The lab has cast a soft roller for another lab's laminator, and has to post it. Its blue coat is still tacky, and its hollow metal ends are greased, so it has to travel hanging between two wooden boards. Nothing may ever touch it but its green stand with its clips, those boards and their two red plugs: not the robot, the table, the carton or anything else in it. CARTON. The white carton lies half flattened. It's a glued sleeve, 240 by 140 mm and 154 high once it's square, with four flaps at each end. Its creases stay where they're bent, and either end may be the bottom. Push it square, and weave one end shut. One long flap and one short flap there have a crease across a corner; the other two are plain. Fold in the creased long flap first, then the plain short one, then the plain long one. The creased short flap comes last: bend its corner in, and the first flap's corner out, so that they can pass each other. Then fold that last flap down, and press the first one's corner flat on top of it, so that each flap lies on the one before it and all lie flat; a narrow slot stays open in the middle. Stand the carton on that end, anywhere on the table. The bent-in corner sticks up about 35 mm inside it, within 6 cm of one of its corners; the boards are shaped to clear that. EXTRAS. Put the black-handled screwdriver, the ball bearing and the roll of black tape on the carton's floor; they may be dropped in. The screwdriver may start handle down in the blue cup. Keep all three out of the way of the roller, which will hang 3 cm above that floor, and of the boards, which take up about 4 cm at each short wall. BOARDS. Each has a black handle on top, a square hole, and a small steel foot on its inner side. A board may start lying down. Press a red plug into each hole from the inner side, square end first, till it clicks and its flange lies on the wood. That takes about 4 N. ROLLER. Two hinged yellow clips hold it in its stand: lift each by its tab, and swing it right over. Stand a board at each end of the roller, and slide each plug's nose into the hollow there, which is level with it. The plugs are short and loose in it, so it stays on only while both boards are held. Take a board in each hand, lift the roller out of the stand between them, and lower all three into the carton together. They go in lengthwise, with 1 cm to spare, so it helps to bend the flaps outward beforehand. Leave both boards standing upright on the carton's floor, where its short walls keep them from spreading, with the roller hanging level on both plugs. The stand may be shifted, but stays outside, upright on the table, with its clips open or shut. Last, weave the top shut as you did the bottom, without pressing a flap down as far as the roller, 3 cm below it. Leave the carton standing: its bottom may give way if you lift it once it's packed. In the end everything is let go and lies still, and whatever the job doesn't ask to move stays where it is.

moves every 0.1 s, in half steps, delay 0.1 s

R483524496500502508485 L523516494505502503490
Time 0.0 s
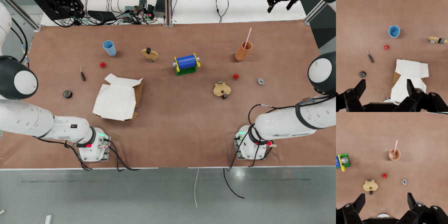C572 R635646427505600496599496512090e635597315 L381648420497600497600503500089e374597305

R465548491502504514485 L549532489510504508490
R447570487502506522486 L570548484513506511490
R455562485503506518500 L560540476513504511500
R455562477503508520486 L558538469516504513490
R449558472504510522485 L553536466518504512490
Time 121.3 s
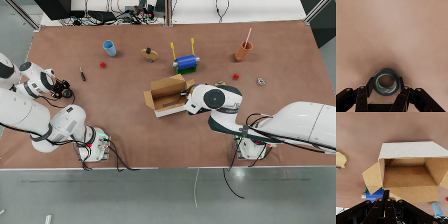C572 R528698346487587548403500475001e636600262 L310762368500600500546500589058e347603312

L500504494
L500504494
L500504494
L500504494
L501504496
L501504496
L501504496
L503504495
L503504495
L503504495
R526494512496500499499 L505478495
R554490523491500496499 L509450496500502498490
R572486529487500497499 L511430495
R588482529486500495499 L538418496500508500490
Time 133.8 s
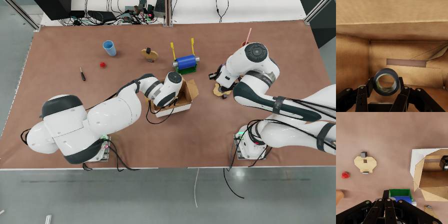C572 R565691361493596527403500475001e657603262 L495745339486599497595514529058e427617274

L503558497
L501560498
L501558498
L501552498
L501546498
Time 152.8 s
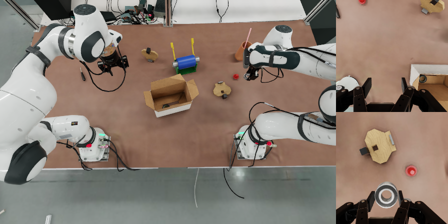C572 R629725383503600491512509599054e634594288 L433681363499600497596502528069e388603255

R440454451498464500490 L472522495504500507500
R438456450498462500490 L472522495504500507500
R436456452498460499490 L474522494504500507500
R443460455498466499490 L474522494504500507500
R435460457498464499490 L474522494504500507500
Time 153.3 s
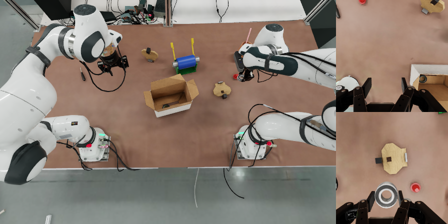C572 R615720377504599489487512598054e634595282 L433681363499600497596502528069e388603254

R431460458498462500490 L474522494504500507500
R439462464498466500490 L474522494504500507500
R437462463498464500490 L477518498504500507500
R432462462498462500490 L485510498
R441466464498464499490 L492504500
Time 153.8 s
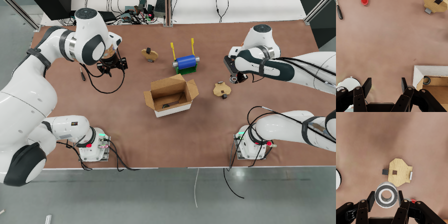C572 R601716372505599488464513592054e634595279 L430684362496600498596505527069e388603253

R437464463498464499490 L496500501
R433464464496462499490 L497498503
R442468467496466499490 L499500502
R436468467496464499490 L499500502
R432470468494462500490
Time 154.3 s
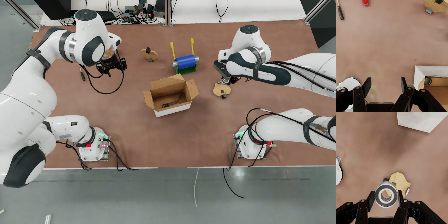C572 R587712367507599488444514581054e635595279 L430684362495600498596505527069e387604252

R439476470494464500490
R433476472494464500490 L499500504
R428478471492462500490
R436480475492466500490
R431478472492464500490
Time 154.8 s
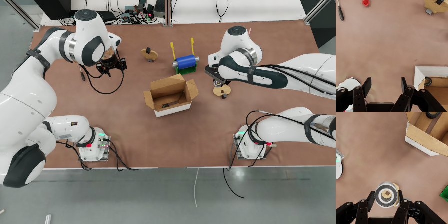C572 R573709362509599487425515565054e634595281 L429684362495600499596505527069e387604252

R427476473491462498490
R436478475491466498490
R429476475491464498490
R427476473491462498490
R436478477493466498490
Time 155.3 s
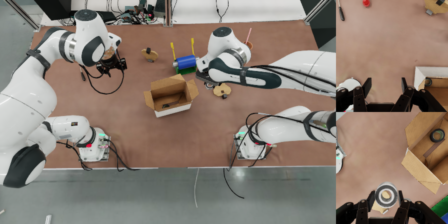C572 R559706357510598486412516545054e630595286 L429684362495600499596505528069e387604252

R432476476493464498490
R429476475493460498490
R439476481493464498490
R435476482493462498490
R431474483495460497490
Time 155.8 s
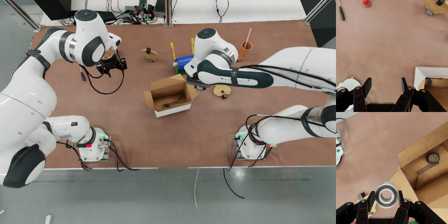C572 R544704351511598484404515523054e626595293 L429684362495600499596505528069e387604252

R441476486495464497490
R436474485497462495490
R434474486497460495490
R442476490499464494490
R440476491499464496490
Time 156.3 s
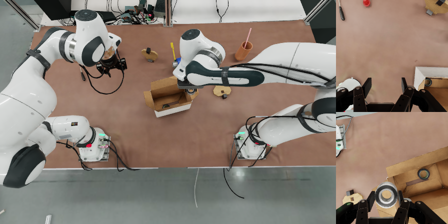C572 R530701346513597482401514499054e620596299 L429684362495600499596505528069e387604253

R447476493499466496490
R453476495499468496490
R461478500499472496490
R476480504500480494490
R486490508502486493490
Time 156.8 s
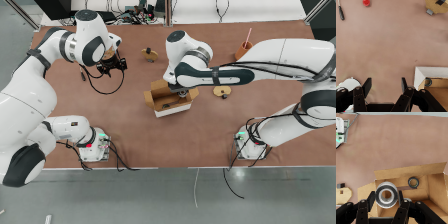C572 R519699342515597481402512481054e614598305 L429684362495600499596505528069e387603253

R492498508503488495490
R496502507503490495490
R498502507505490495490
R496500509505490497490
R496500507505490497490
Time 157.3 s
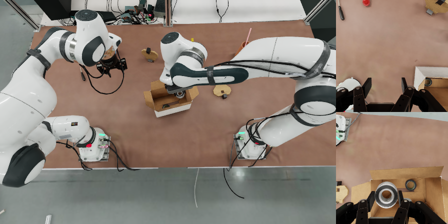C572 R516701342517597480404512476054e611600308 L429684362495600499596505528069e387603253

R494500510505490497490
R497496511507492496490
R499494513508494498490
R502490514508496498490
R504488515508496498490
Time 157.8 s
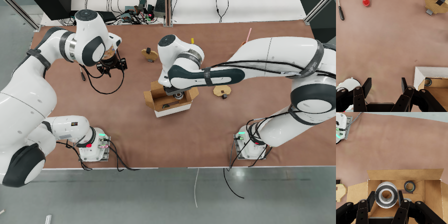C572 R515703341518596480404512473054e609601310 L429684362495600499596505528069e387603253

R504486515508496498490
R504486515508498498490
R505488513508498498490
R505488513508498498490
R505488513508498498490
R505488513508498498490
R505488513508498498490
R505488511506498499490
R506490509
R508492506
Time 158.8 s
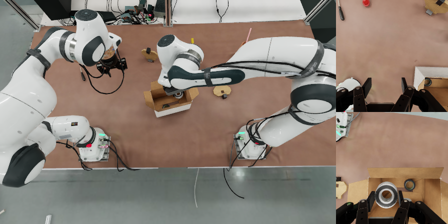C572 R514702342518597483405513472054e609601310 L429684363495600499596505528069e387603253

R510494506
R511496503
R511496503
R508496500
R508496500
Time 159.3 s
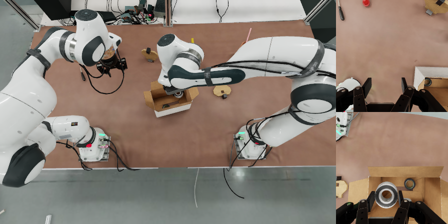C572 R514702343518597484405513472054e609601310 L429684363495600499596505528069e387603253

R508496498
R508496498
R508496498
R508496498
R508496498
R506496500
R504496501
R504496501
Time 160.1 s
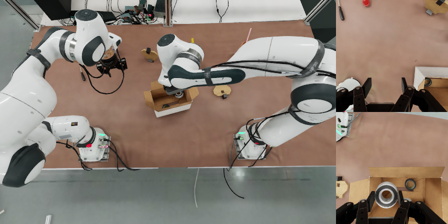C572 R515702343519597483405514472054e610601310 L429684362495600499596505528069e387603253

R504496499
R504496499
R504496499
R504496499
R504496499
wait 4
R502504500
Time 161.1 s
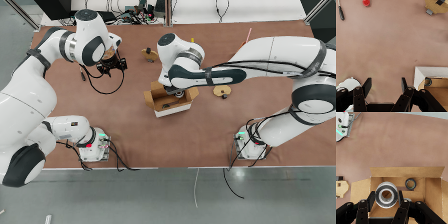C572 R515701343519597484405514472054e610601310 L429684362495600499596505528069e387603253

R502504500
R500532502
R500560506500504500490
R498586509
R492606510
R488594509
R487598507
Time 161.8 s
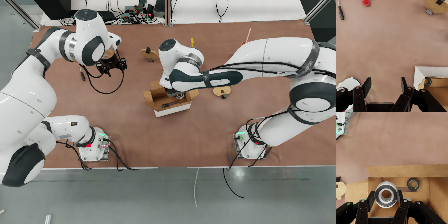C572 R517712343520597484405515474054e608602312 L429684362495600499596505528069e387603253

R486598508
R486594508
R487600505
R486606503
R488602503
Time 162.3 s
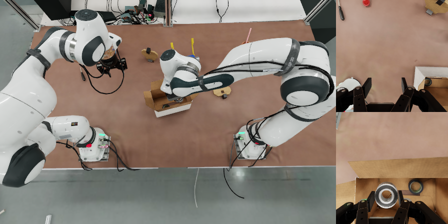C572 R517727344519597483405515474054e604605317 L429684362495600499596505528069e387603253

R488596501
R488586501
R485576500
R485560500
R487552499
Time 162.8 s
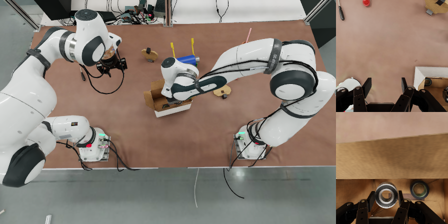C572 R517740344519597483404514474054e601609322 L429684362495600499596505528069e387603253

R487546499
R488542501
R490540501
R489540499
R489540499
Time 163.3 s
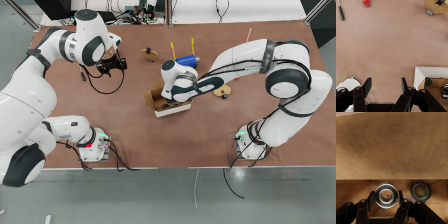C572 R517745344519597482404514474054e599611324 L429684362495600499596505528069e387603253

R489542499
R491536498
R491530498
R492524500
R492522500502500501514
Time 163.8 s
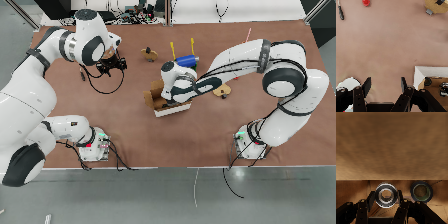C572 R517747344519597482404514474054e598612325 L429684362495600499596505528069e387603253

R492520500502500501511
R492520500502500501511
R491520498502500501507
R491520498
R491520498
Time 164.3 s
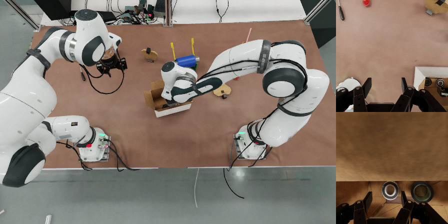C572 R517747344519597482404514474065e598612325 L429684362495600499596505528069e387603253

R491520498
R491520498
R493520498
R496516499
R498512500
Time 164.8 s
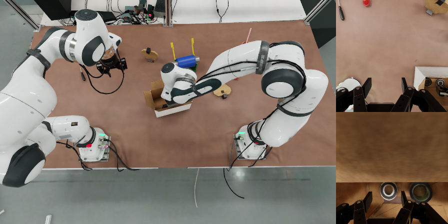C572 R515749344518597483404514474065e597613325 L429684362495600499596505528069e387603253

R500504502
hold
R499496504
R499496502
R499496502
R499496502
R499496502
R499496502
R499496502
R499496502
R499496502
R499496502
R499496502
R499474502 L476512512495500497500
R500454502 L453524527493498496500
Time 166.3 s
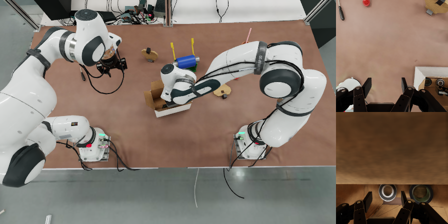C572 R515750344518597483404514474065e596613325 L429684363495600499596505528069e387603254

R502434500 L431536538488498495500
R507412496 L418546544485498491495
R510400491 L417552546485498491495
R511394487 L419556548485500491495
R511394485493500498500 L424556549487500491500
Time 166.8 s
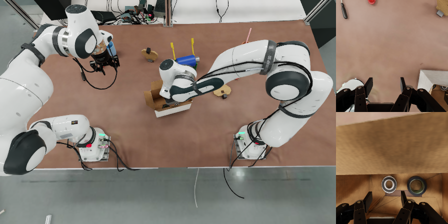C572 R514737346518597487404515475065e600609321 L415689370498599490595505531063e387600262

R510398483491500498500 L426554548487500491500
R510400483492498500500 L426552548489500490500
R508402483490498501500 L426550548489500490500
R508402483490496501500 L427546552490500492500
R508402483490496501500 L429544553490500492500
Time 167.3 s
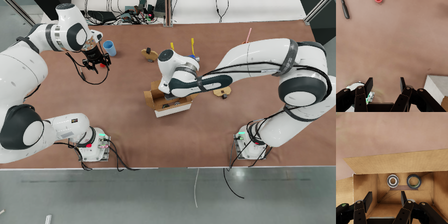C572 R514720346519597487404516477065e605604315 L400698377503598481594503534063e384596276

R506400484490496501500 L430544555487500491493
R506400484490496501500 L430546555487500491493
R506402484488494501500 L430546555487500491494
R506402482488494503500 L430548555487500491500
R506402482488494503500 L430548555487500491500
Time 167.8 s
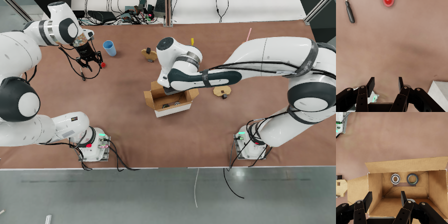C572 R515703346519597488404516477065e609601311 L386706385508596473593503536057e378595292

R506402482488494503500 L429548553487500491500
R504428483490494501500 L430546551487500491496
R504456483488494501500 L430544551487500491500
R504482483488496501500 L430542549485500491500
R504494483488496501500 L430542549485500491500
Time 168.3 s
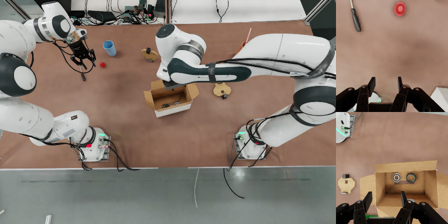C572 R515691346519597488404516477065e611600308 L371714394513593466592502539053e370598309

R504496483488496501500 L430544549485502491500
R504498483488496501500 L432544550485502489500
R503498481488494501500 L432544550485502489500
R503498481488494501500 L431544553485500489500
R503498481488494501500 L431546553487500491500
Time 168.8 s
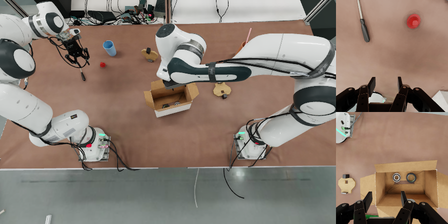C572 R515691346519597488404516477065e611600308 L356721402518589458591501541053e360606325

R503498481488496501500 L431546553487500491500
R504498483488496501500 L431546553487502491500
R503498487490496501500 L431544555485502491500
R503498489492496502500 L432544557485502491500
R501498489492496502500 L432544559487502491500
